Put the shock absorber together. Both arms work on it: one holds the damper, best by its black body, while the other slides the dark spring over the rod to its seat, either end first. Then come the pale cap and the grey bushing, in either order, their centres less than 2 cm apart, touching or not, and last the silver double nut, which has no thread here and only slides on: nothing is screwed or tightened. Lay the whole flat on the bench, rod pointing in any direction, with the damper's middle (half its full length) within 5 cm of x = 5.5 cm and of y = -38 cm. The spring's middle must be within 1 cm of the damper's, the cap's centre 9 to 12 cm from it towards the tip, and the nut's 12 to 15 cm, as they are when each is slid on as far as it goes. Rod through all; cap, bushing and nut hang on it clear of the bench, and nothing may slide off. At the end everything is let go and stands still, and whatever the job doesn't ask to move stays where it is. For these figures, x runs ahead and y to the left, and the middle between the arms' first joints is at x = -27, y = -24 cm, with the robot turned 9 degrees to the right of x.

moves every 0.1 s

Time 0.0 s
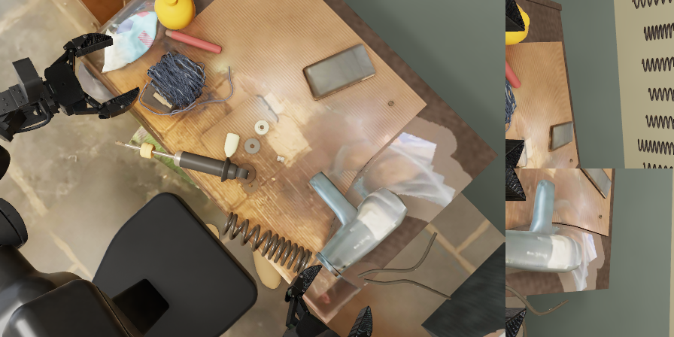C584 R542722223553558562576500435106e513715110 L442721326584526547549501413105e353741236

Re501498499
R502500501499499499500e503493497
R505501502497497497500e507485495
R507502502496495496500e510477493
R508503503494493495500e512470491
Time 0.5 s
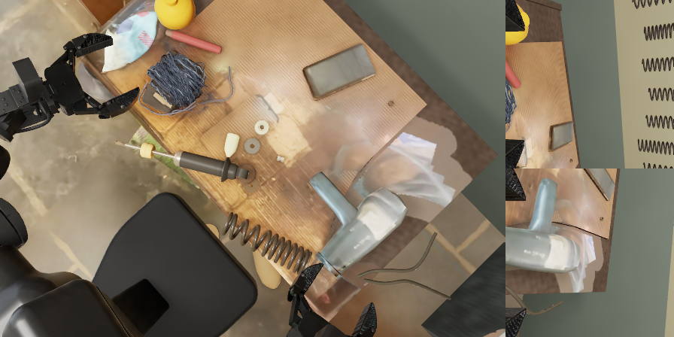C584 R544722224551558563580494440106e517708109 L442721326584526547549501413105e353741236

R510503504493492494500e515462492
R510502506492490494500e517455494
R507503508491487493500e518450498
R506503510490485492500e518446503
R502505512488484492500e519442510
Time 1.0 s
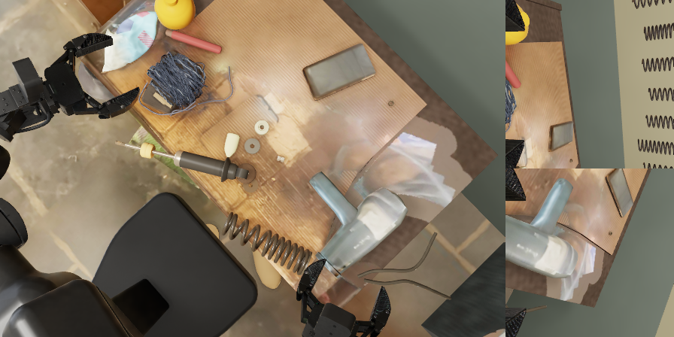C584 R547723229544562565590477462106e525684108 L442721326584526547549501413105e353741236

R498507515486482493500e519439518
R493509516485479493500e517438525
R487512517484477494500e514441532
R484514515483476494500e511442539
R478517516482475495500e509446546
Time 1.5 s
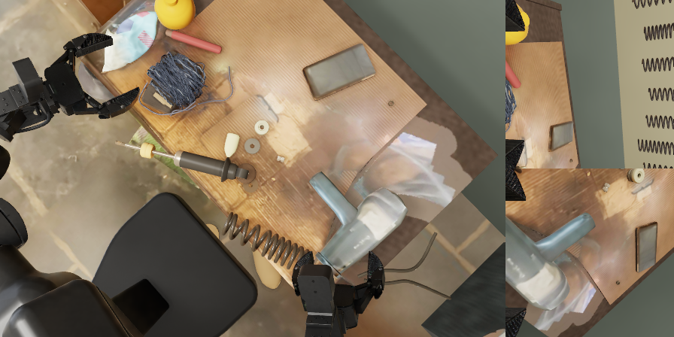C584 R540729237525576560592463509106e532655123 L442721326584526547549501413105e353741236

R473520512480475496500e506452552
R469522510480475497500e502457556
R467524506479475498500e499463558
R466525501479475499500e495470559
R466523498480477499500e493477557
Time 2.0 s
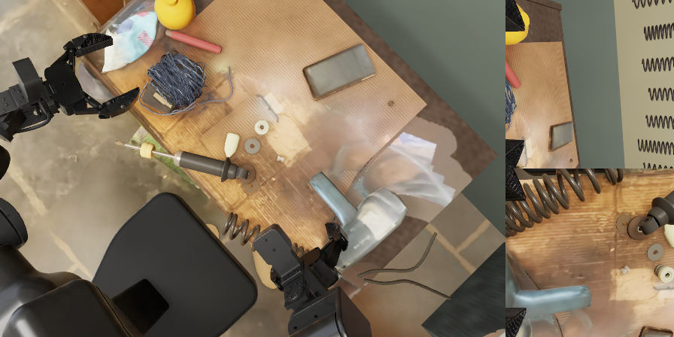C584 R524741240505594535575473560106e532635150 L442721326584526547549501413105e353741236

R468522494480479499500e491483555
R470520493481480499500e489487552
R473518492484482499500e488491546
R477515492486485499500e489495538
R482512492488489499500e490498531
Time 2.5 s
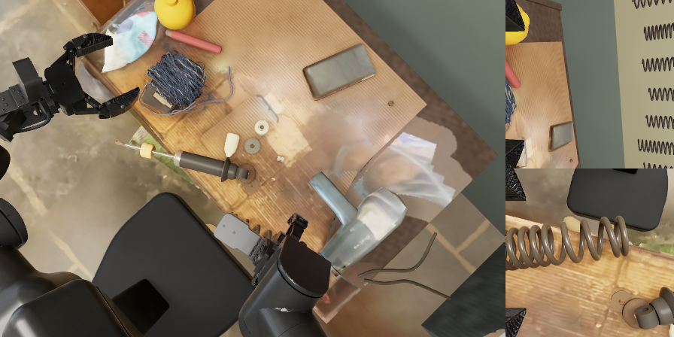C584 R510749236500600506552495585106e527629173 L442721326584526547549501413105e353741236

R487508494491492500500e492499523
R492505496495495500500e495500512
R497502499e498500505
hold
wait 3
L500499502501500501500e499499501
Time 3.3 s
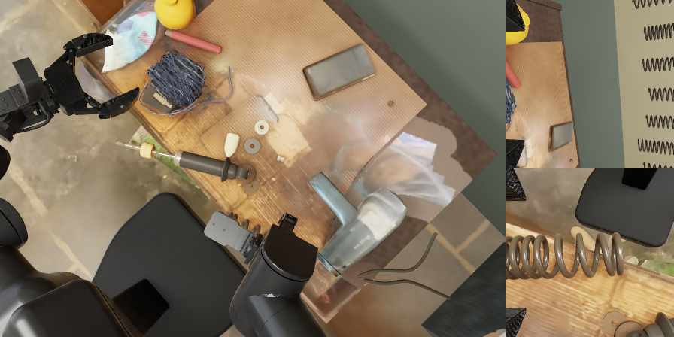C584 R508751234500600500547500588106e525629178 L442721326584527547549502413105e353741236

L499495507504500502500e496498506
L498490514509499504500e492495511
L498484519514499506500e487492516
L499478523518499508500e484489523
L502471525521500510500e482485529
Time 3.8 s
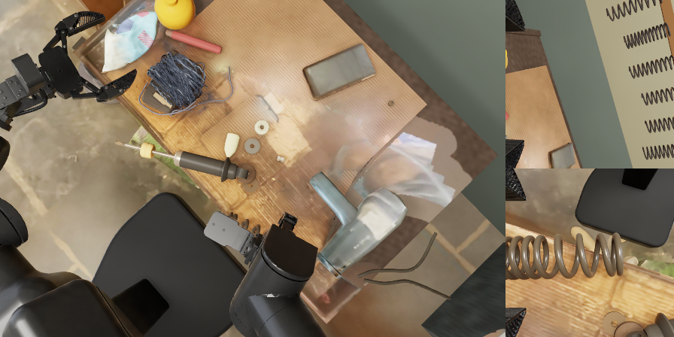C584 R507751234500600500547500588106e525629178 L441712336581523555549527417105e347737244

L507464523525501511500e480481534
L513457520530503512500e480477537
L521454513532505514500e481472540
L530450504535507515500e483467545
L540449491538511515500e486462545
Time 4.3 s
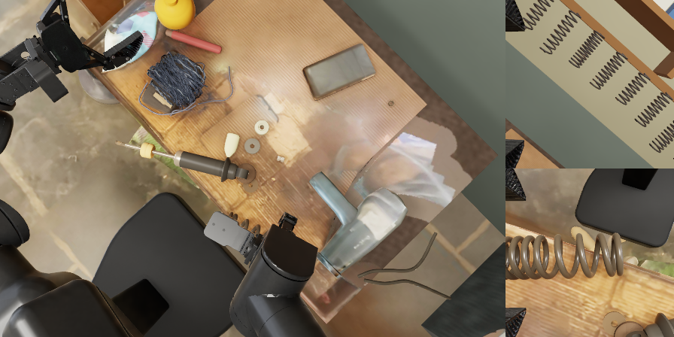C584 R507751234500600500547500588106e525629178 L451687343581507558531579447105e339723265

L549455477539514516500e489458545
L556465463540517517500e494454546
L561477448541520517500e500451545
L561494437541523518500e505449543
L557514428540525520500e511447541
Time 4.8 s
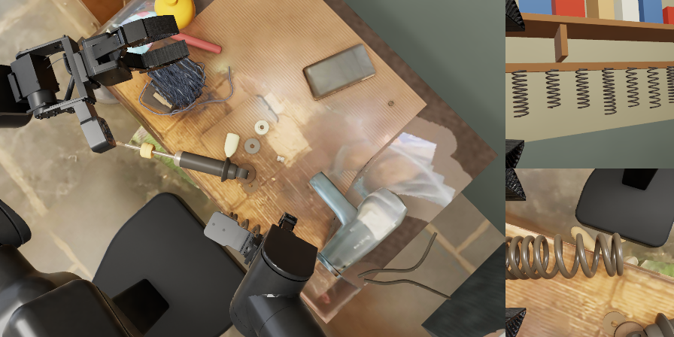C584 R507751234500600500547500588106e525629178 L480673318596500528496599515105e338699287

L549532424539527521500e517446538
L539550423538529523500e523446535
L526565429536529523500e528448531
L511575438534528523500e531450526
L498582449532528524500e534454521
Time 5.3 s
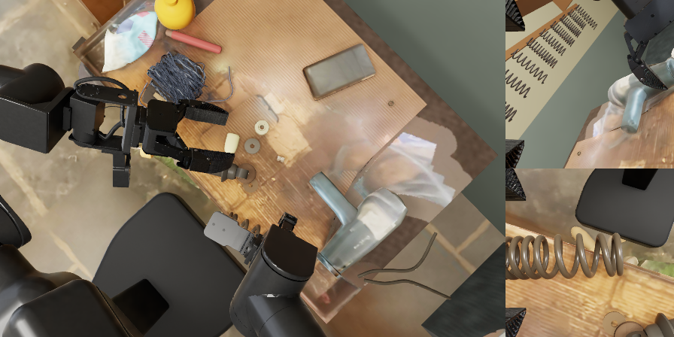C584 R507751234500600500547500588106e525629178 L493703281593535487488561578105e351673303

L486581464531527524500e535455517
L477578478529525523500e536460512
L470573489526522522500e535465509
L468564500523520520500e533470505
L468553507520517518500e530475503
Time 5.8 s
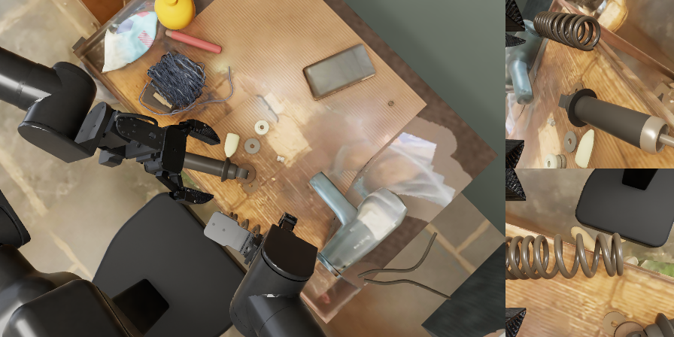C584 R507751234500600500547500588106e525629178 L481739274564574481511516598105e368655308

L471542512517514515500e526480501
L476532512514511512500e522484500
L483522511510508509500e516489500
L490512508506505506500e510494500
L496505503502502502500e504498500
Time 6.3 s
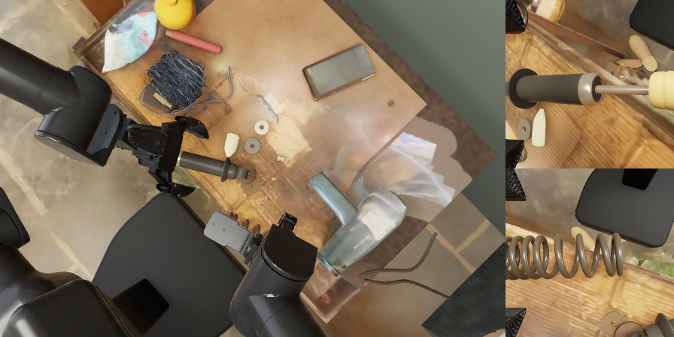C584 R507751234500600500547500588106e525629178 L472751279549586488525500597105e376648309

hold
hold
hold
hold
R499506502500499500484 L499505501500499500460
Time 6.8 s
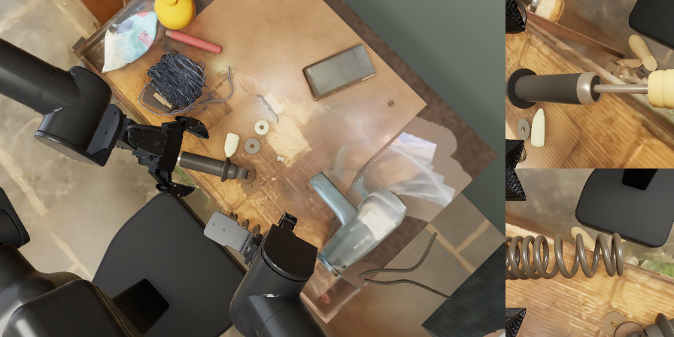C584 R507751234500600500547500588105e525629178 L472751279549586488525500597103e376649309

R498511503500499500484 L499511502500499500460
R498515503500499500486 L497516502500499501460
R499515503500499500493 L497516503500499501473
R499512502 L498512503500499500490
R499512501500500500495 L499512502500499500493
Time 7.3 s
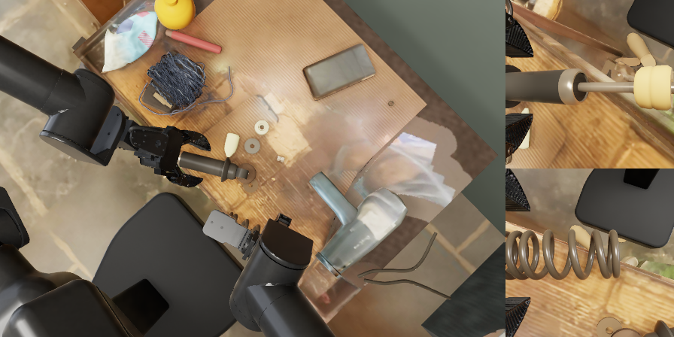C584 R507757236500600500545500589089e526633183 L471757280549586488524500597060e378651310

R500514501500500500495 L500514501500499500495
R500516500 L499516501
R500516500 L499517501
R500512500 L499513501
R500505500500500500460e505508500 L499507500500500501460
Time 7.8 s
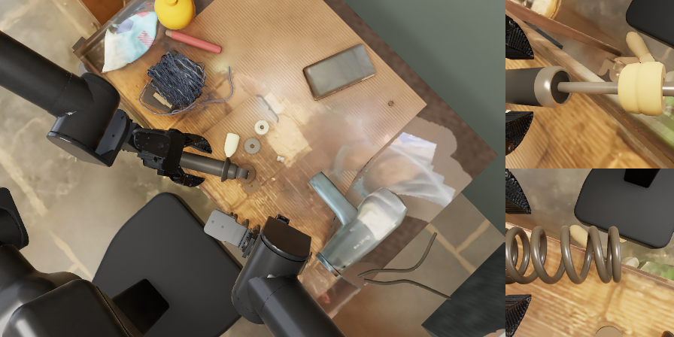C584 R507764236500600500545500589082e527637186 L471764280549587488524500597052e380654312

R501501501500500500460e504505498 L500502501500500500460
R499500500500500501460 L500500501500500500460
R500500500500500500460 L500500500500500500464
R499500500500500500460 L500500500500500500464
R500500500500500500460 L500500500500500500464
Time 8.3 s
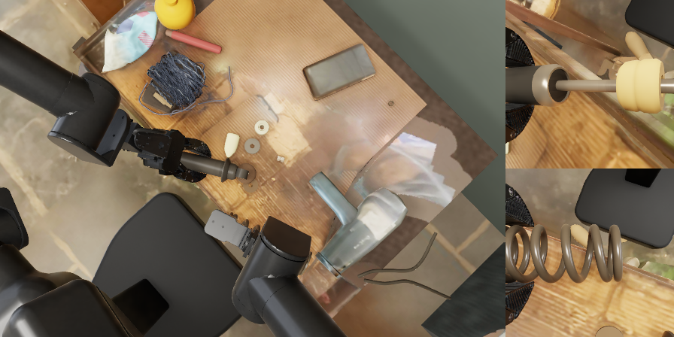C584 R507764236500600500544500590059e528637186 L471764280549587488524500597037e381654311

R500500500500500500460
R500494500 L500495500500500503490
R499488500 L499491500501500506490
R501483502 L501487502503500507490
R502482505 L505485503503500506490
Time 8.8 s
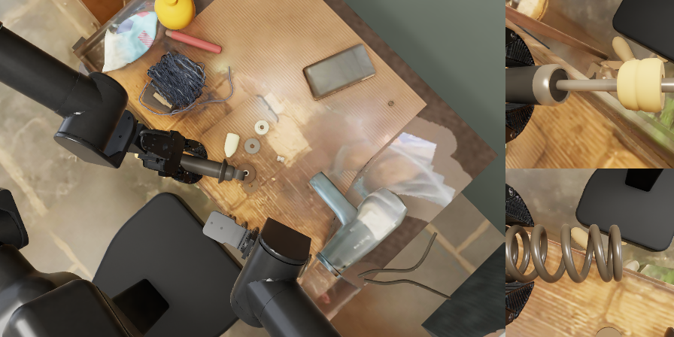C584 R506760235500600499544501590059e527635184 L469762279540591489523501597037e386649310

R502486504 L507487504503500504490
R501486504 L506488503502500504490
R501484503 L504487502502500505490
R501482504 L505485503503500506490
R501482504 L505484503503501506490
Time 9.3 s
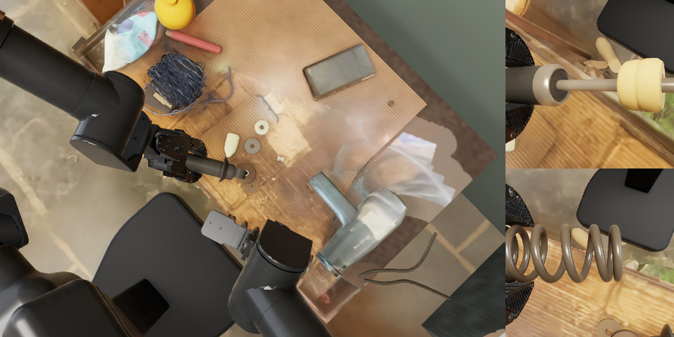C584 R506754235500600499544501590059e526632181 L469757280529595492523501597037e394641307

R501486504 L506488502502501504490
R502491503 L506493502
R501496502 L504496502
R501497503 L503497501
R501497503 L503497501
R501497503 L503497501
R501497503 L503497501
R501497503 L503497501
R501497503 L503497501
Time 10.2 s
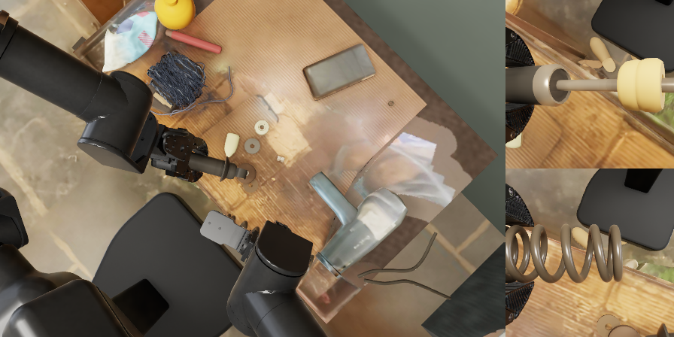C584 R506751235500600499544501590059e525630179 L469755280526596493524501597037e397638305

R501498503 L503498501
R501499502 L502499501
hold
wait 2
R500499501501501501490e502501496
R497495503503502503490e505502491
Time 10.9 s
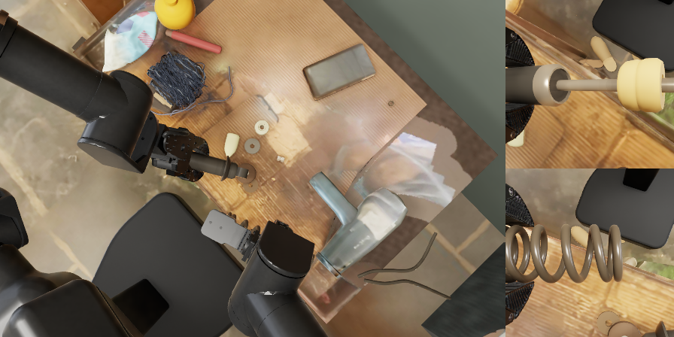C584 R506751236499600501545500589059e526630178 L470754280526596493524500597037e397638305

R493490506505504506490e508503483
R489485510508506509490e511505475
R487479513511508511490e514508467
R486472515513509513490e515512460
R487464518515510515490e515516454
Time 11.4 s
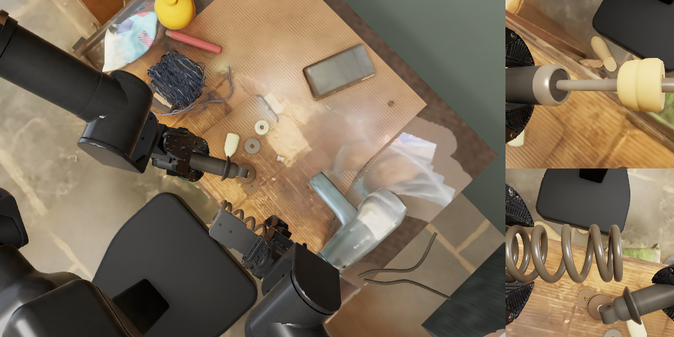C584 R501740241482597518558495582059e532635162 L470754280527596493524500597037e397638305

R489457520517511516490e513520449
R492451519519512517490e510525446
R495445518521512517490e507529443
R500439515522513517490e502534442
R504434511523513517490e497538443
